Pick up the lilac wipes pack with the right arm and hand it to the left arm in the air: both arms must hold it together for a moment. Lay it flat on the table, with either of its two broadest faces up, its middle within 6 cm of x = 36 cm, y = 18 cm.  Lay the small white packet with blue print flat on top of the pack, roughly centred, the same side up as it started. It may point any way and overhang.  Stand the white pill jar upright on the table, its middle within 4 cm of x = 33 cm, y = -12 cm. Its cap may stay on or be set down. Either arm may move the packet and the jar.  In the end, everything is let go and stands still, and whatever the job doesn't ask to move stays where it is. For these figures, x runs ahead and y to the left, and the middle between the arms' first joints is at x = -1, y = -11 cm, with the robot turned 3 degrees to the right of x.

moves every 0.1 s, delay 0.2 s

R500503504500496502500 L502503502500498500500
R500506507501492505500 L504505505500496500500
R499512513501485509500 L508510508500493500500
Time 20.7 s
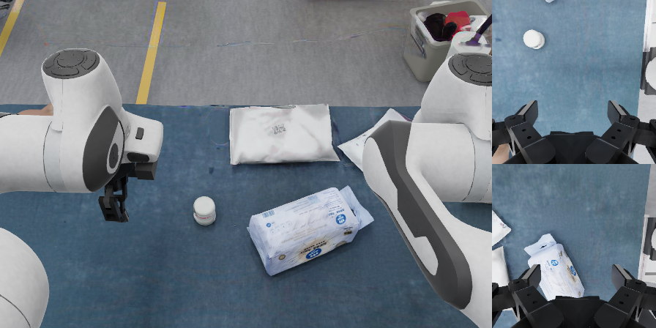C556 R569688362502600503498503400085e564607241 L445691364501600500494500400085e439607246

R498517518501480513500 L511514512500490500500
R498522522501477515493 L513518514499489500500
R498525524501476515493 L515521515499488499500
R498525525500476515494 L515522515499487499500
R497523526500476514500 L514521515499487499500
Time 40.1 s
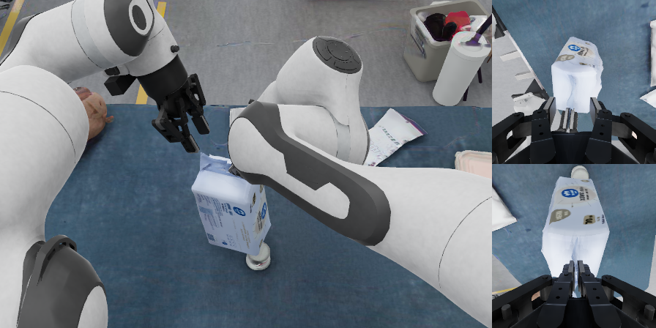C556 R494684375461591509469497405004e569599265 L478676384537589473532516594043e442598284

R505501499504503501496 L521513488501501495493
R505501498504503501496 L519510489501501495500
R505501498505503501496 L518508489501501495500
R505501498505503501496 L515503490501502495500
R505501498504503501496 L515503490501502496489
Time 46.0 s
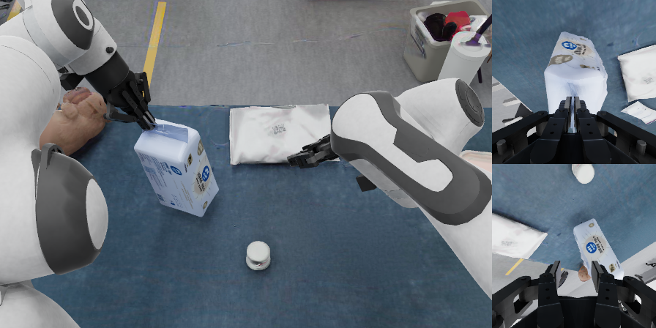C556 R525688385441575529430470435038e576602257 L447692408545587480538502592004e437602307

R533531512493514509500 L475537513501504503496
R537534513493516510500 L477536499503503502496
R539536514493516511500 L475532486505503501496
R538536513493516511500 L472520471507502500496
R536535513493515510500 L467515458508501500496
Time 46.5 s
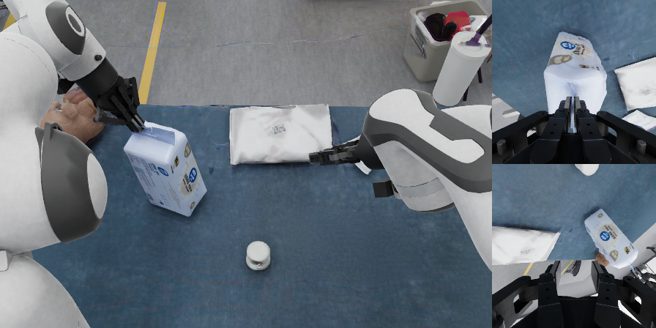C556 R537695390437568538424455454038e577601262 L442702412546587481540498591004e435604312

R528529510494511507500 L469515457507501501496
R525527510494510507500 L468516453508501501496
R525525511494511507500 L469517452509501500496
R523523512495510507500 L471517456509501500496
R525524513495510507500 L471520454511501499496
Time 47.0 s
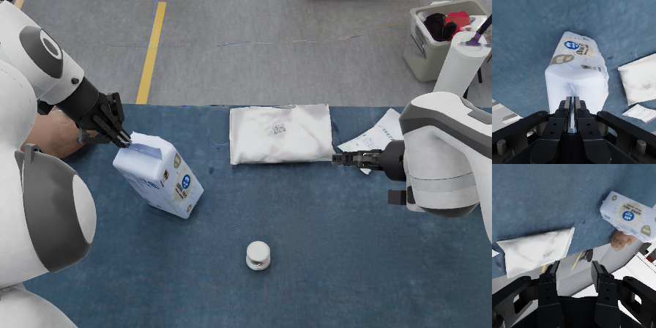C556 R548703393437563545423444471038e577600269 L435701401550586489540489591004e435601302

R525524513495510508500 L472522454513501498496
R524523513495509508500 L473522455514501498496
R524524513495509509500 L473524454515500497496
R525523514496509510500 L474525454516500497496
R524523514496509509500 L476524457516500497496
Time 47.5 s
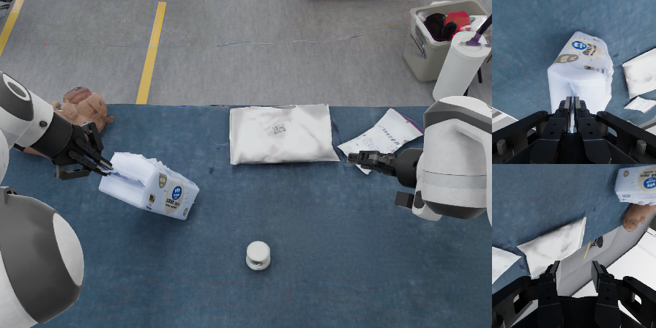C556 R557709397440559553425435488038e576599276 L428705386555584501539473588004e436599287

R526523514496509509505 L477525457516500497496
R526524514496509510505 L479526459516501497496
R525523514496509510500 L480525461515501497496
R526524514496509510500 L480527463514501497496
R526524514496510510500 L481529464514501496496
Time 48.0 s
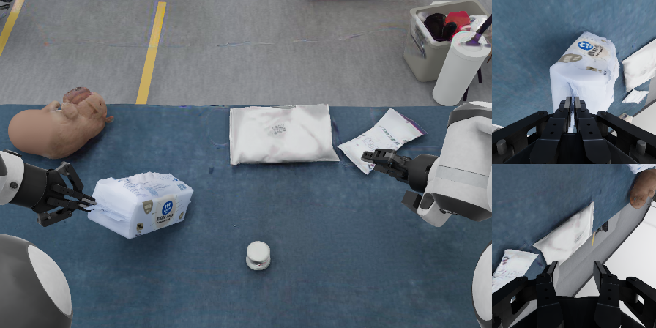C556 R567716401443555561434425505043e574599287 L420714370562577519535452581004e436599276

R525523514496509509500 L481529467513501496496
R526524514496510509500 L481533468513501496496
R527524515496511510500 L481537468513501497496
R526523514496510510500 L481539471511501497496
R527524514495511511500 L481543472510501497496
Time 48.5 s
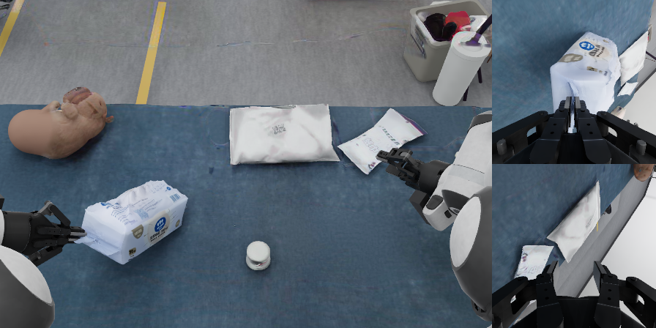C556 R576723406448551568444419518043e573601297 L415723358567567533530436570004e433599276

R528524515494511512500 L482547474510502497496
R525522514495510511500 L483544477509502496496
R527524515495511512500 L485546477509503495496
R530525516495513513500 L484548478509504495496
R526522513495510511500 L484541481507504496496
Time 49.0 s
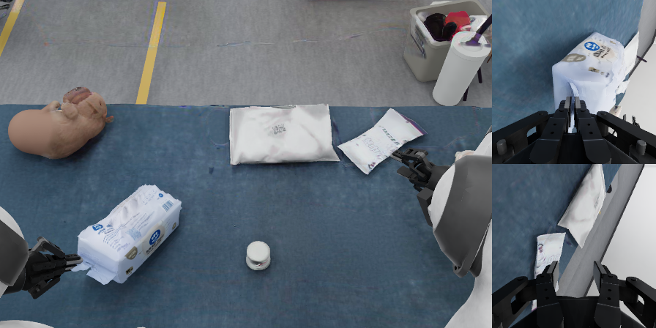C556 R585728409454549574456415529043e572604307 L412736351568559543526425561004e426600287

R525528517495511511500 L485539484505504496496
R524532522495512512500 L486536487504504496496
R518528519496508510500 L488527490503504497496
R508531521497504507500 L491519492502504498496
R501531522498501505500 L493512494501504498496
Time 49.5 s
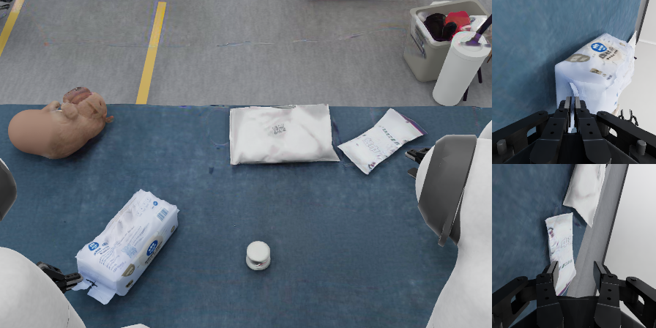C556 R595736414462547579473412539043e571609317 L409748346570552548524419554004e416606306

R496529523499500504500 L494506496500503498496
R496524518499499504500 L495503496500503498496
R497521516499498503500 L495502496500503498526
R498517514499498503500 L495502496500503498526
R498515513500498503500 L495503496500503498523
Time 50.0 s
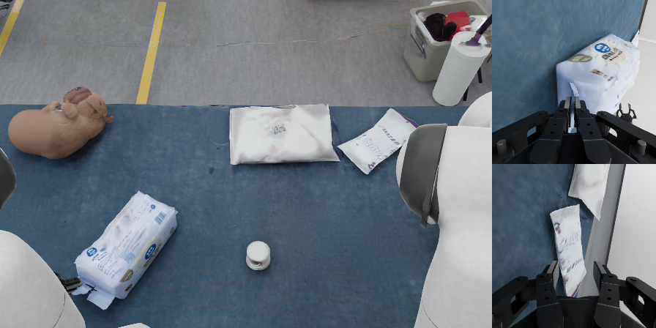C556 R594745420464548580478412543043e569615327 L408751346571552548524419553007e413609312

R498513512500498503500 L495503495500503499514
R498513510500498503500 L496504495500503499505
R498512510500498502500 L496504494500503499500
R498512509 L496504494500503499500
R498511509501498502500 L496504494500503499500
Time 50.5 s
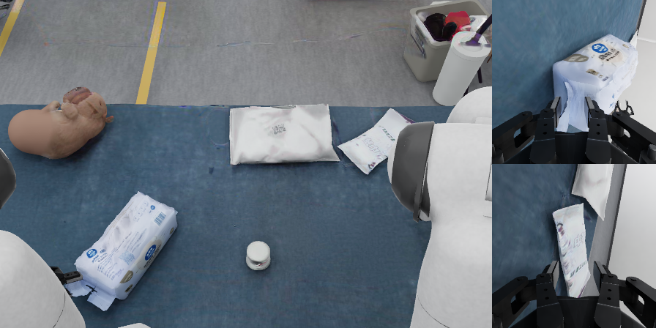C556 R593748424464548580479412543043e568618331 L408750346571551548524418553030e413609312

R499509507501498502500 L496504494500503499500
R500507505501498502500 L496504494500503499500
R501506504501498502500 L496504494499503499500
R502504503501498502500 L497504494499503499500
R501504503501498502500 L499503495
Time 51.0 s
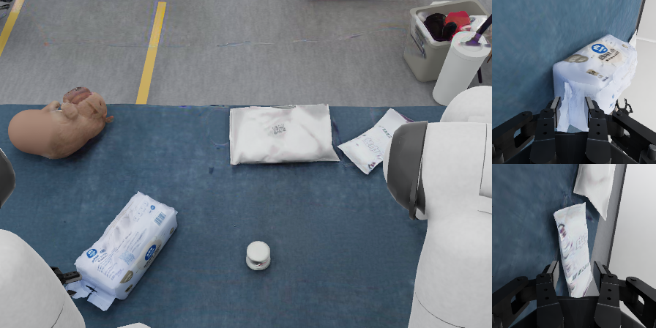C556 R593750425464548580479412543043e568620333 L408751346571551548523418552030e413609312

R501503503501497502500 L500501495
R501503503501497502500 L500500496
R500504503501497502500 L501500496
R500504503501497502500 L501500496
R500504502500497502500 L501500496
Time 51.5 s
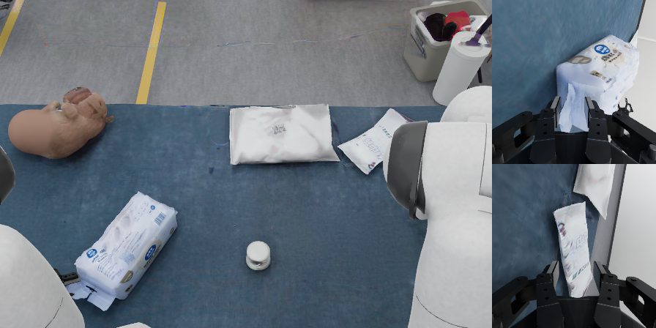C556 R593750425464548580479412543043e568620334 L407752346572551548523418552030e412610314

R500504502500497502500 L501500496
R500504502500497502500 L501499496
R500504502500497502500 L501499496
R500504502500497502500 L500499497
R500504502 L500499498
R500504501 L500499498
R500503500 L500499498
L500499498
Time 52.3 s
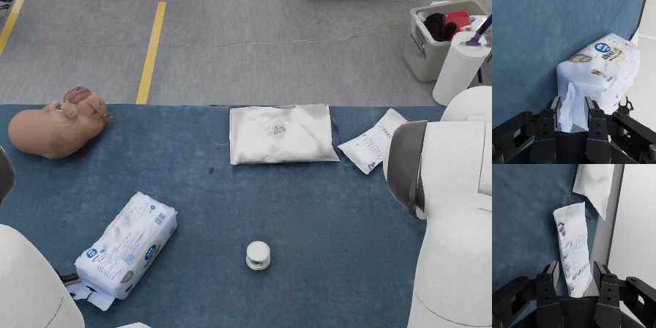C556 R593751426462547580480412542043e568621334 L407752345572551547524418552030e412610314

L500499498
hold
hold
hold
hold
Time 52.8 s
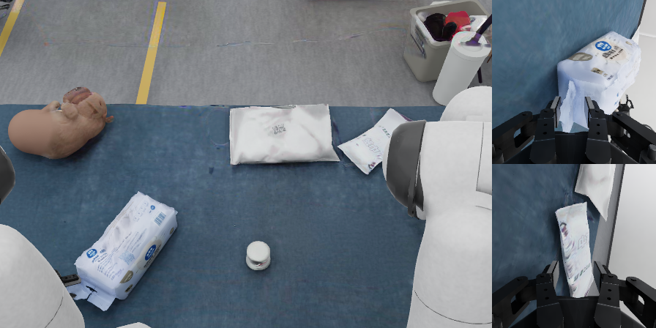C556 R593751426462547579480412543043e568622335 L407752345573551546525418552030e412610314

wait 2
R500501501
R499504503
R499505503
R498507504
R497509505
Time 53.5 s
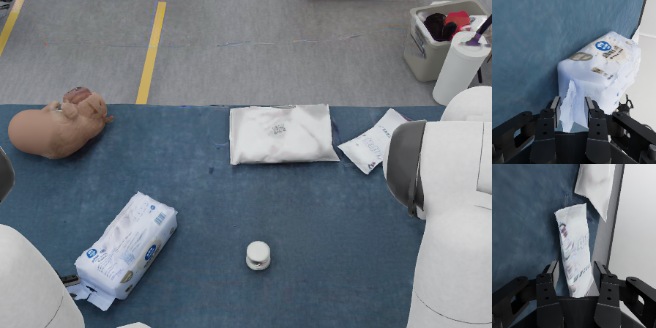C556 R593751426461547579480412542043e569622336 L407752345573551546524418552030e412610314

R497509505
R497510506
R498510507
R499509506
R500509506501503500500
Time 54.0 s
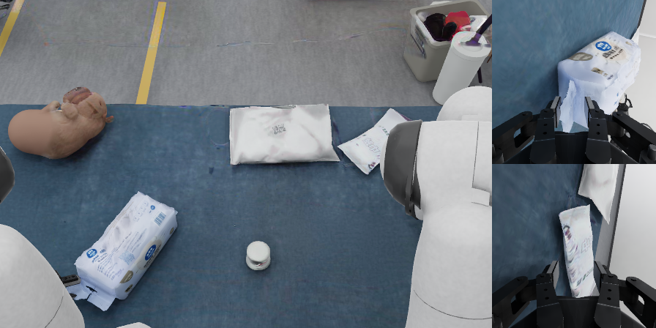C556 R592754427460548578479412543043e568624337 L407752345573551546524418552030e412610314

R500510505501503500500
R501508504502503500500
R501508504
R501509504
R501510504
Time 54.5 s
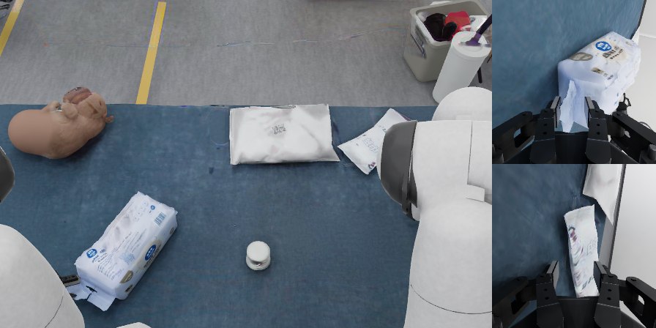C556 R591757427460548578480412543043e568626339 L407752345573551546524418552030e412610314

R501511504
R501511504
R500500500500500500500
hold
hold
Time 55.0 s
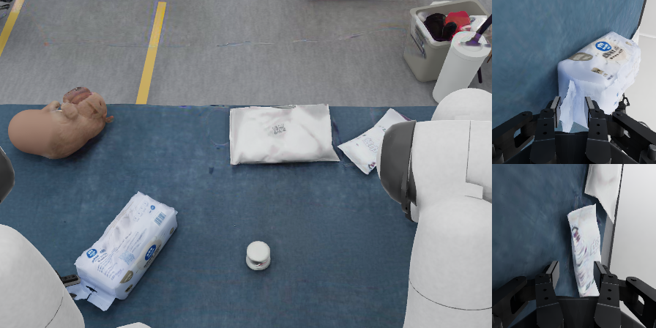C556 R591758427460546579482412543043e568627340 L407751345573551546524418552030e412610314

hold
R499499502
R498497504
R495497509
R493498514
R491499518
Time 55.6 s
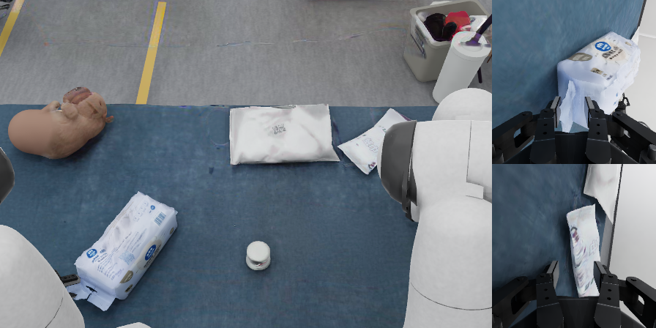C556 R591757428459546579482411542043e568627340 L407751345573551546524418552030e412610314

R491501520
R492503521
R493505521498502498500
R494506518498502498500
R496506515499503498500
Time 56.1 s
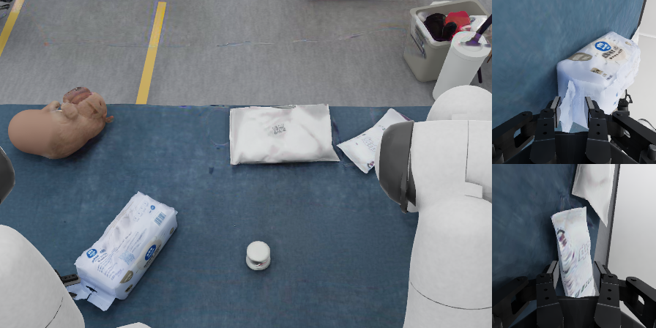C556 R587756434457545578482411542043e568628341 L407751345573551546524418552030e412610314

R498506512499503498500
R499505509499503498500
R500505507498503498460
R501504505498503498460
R501503504499503498460
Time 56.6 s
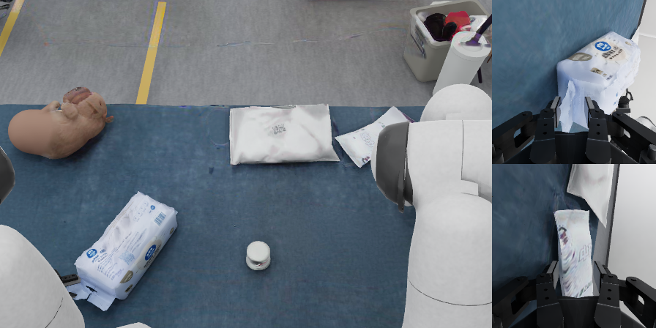C556 R586756438457545578483411541041e567629342 L407751345573551546524418552030e412610314

R501503504499503497470
R501503504499503497479
R501503504499503497488
R500503504499503498500
R500503504499503498500
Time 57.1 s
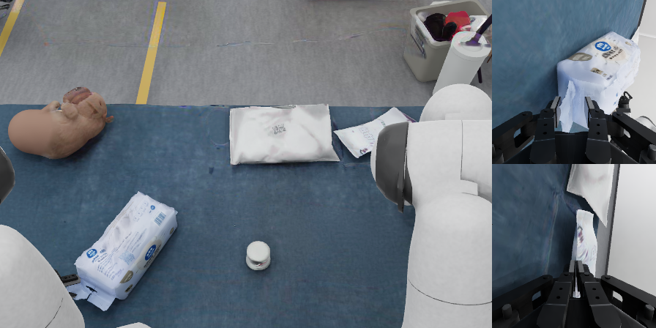C556 R586757438457545578483411542001e567630342 L407751345573551546524418552030e412610314

R500503503499502498500
R500503502
R500503502
R500503502
R500503502
R500502502
R503482496
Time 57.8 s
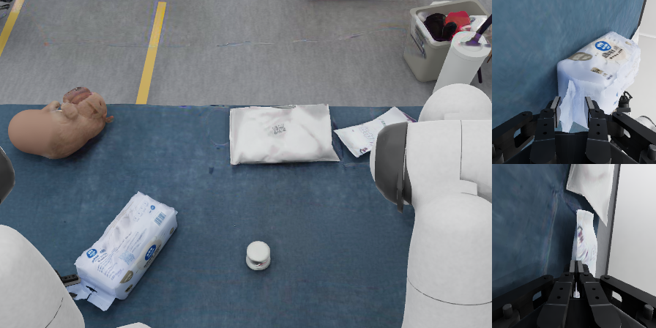C556 R586757438458545579483411542001e567629342 L407751345573551546524418552030e412610314

R505461490
R505461490
R503466489
R500476487
R498487486
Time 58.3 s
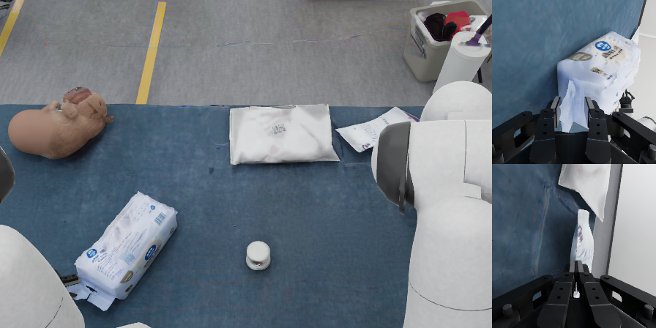C556 R587752439460546579482411543001e567627340 L407751345573551546524418552030e412610314

R497493487
R498495488
R498494489
R498494490
R498494490
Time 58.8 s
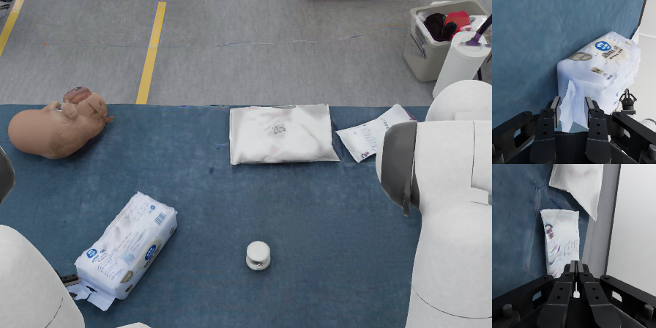C556 R588749439461546580482411542001e567624337 L407751345573551546524418552030e412610314

R498494490
R498494490
R498494490
R498493491
R499493494
R499495496
R499497498
hold
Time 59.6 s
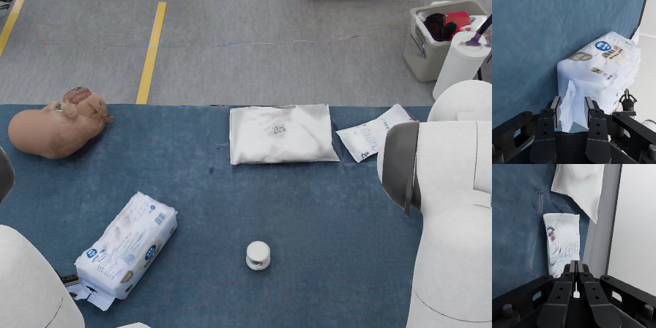C556 R587748436460547579482412543001e567623336 L407751345573551546524418552030e412610314

hold
hold
R510500499500500500519
R519501498500500499519
R520501498500500499516
